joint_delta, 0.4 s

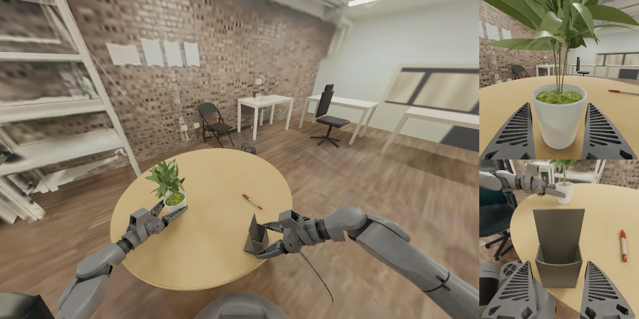R joints -68 -49 -5 -132 11 -41 51, 372 -70 59, 24 68 -70, 94 -34 -1, 119. L joints 67 17 -21 -79 -16 -14 -46, 553 342 62, 91 -39 -15, -39 -92 0, 119. Base. Camera 49 27 657, 84 -1 -54, 0 -100 1

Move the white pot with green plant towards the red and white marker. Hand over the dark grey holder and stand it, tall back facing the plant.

R498500500498499502496459 L500500500501500501500461 B500500500
